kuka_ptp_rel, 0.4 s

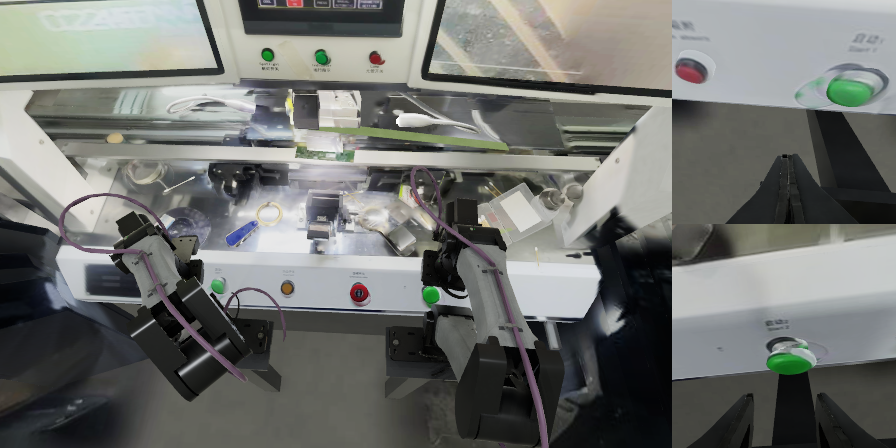R joints -3 51 28 -59 -1 4, 135 -234 62, 13 1 -99, -11 -99 -3, 32. L joints 44 54 26 -57 1 37, 96 316 45, 7 3 -100, 11 -99 -2, 0. Camera -178 -31 857, 48 3 -87, 5 -100 -1

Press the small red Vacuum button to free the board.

R: PTP_REL {A1 1.82, A2 -4.37, A3 1.03, A4 6.59, A5 -1.76, A6 12.40}
R: GRIP(32.0)
L: PTP_REL {A1 17.37, A2 8.37, A3 0.42, A4 11.54, A5 7.47, A6 15.59}
